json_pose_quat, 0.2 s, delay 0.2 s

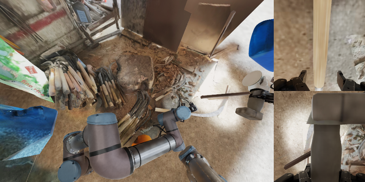R 457 -621 326, 37 -5 -93, 37 92 9, 50. L 417 -329 23, 21 -35 -92, 97 -7 25, 64. Camera 227 5 875, 39 7 -92, 7 -100 -4
{"right": {"position": [0.457, -0.621, 0.326], "rotation": [0.188, 0.195, 0.963, 0.010], "gripper": 0.050}, "left": {"position": [0.417, -0.329, 0.023], "rotation": [0.203, 0.732, 0.649, -0.038], "gripper": 0.064}}

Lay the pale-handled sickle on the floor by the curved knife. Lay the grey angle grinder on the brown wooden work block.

{"right": {"position": [0.473, -0.585, 0.327], "rotation": [0.191, 0.167, 0.967, 0.013], "gripper": 0.010}, "left": {"position": [0.390, -0.277, 0.142], "rotation": [0.193, 0.689, 0.697, -0.040], "gripper": 0.063}}
